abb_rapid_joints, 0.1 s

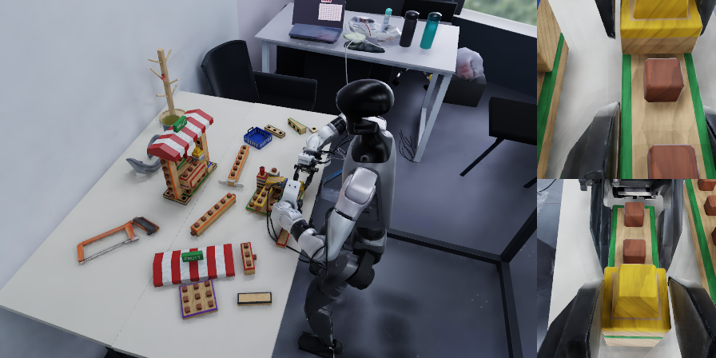R joints -31 -67 51 -19 39 3 36, 195 -44 44, 7 86 -50, 100 -8 0, 31. L joints -28 40 -37 -7 -14 13 -56, 198 -11 12, -7 -86 -50, -100 8 0, 31. Camera 13 864 972, 23 -68 -70, -95 -31 0
T_ROB_R: MoveAbsJ [-30.6,-67.3,50.6,-19.0,39.4,2.6,35.7], vmax, fine, tool0;
T_ROB_R: g_MoveTo 30.8;
T_ROB_L: MoveAbsJ [-27.6,39.8,-36.6,-7.1,-13.8,12.8,-56.0], vmax, fine, tool0;
T_ROB_L: g_MoveTo 31.4;

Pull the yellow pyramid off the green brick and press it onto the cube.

T_ROB_R: MoveAbsJ [-30.9,-67.4,48.8,-21.0,40.7,1.0,36.2], vmax, fine, tool0;
T_ROB_R: g_MoveTo 19.0;
T_ROB_L: MoveAbsJ [-26.8,41.1,-37.8,-4.8,-12.6,14.9,-55.8], vmax, fine, tool0;
T_ROB_L: g_MoveTo 19.8;
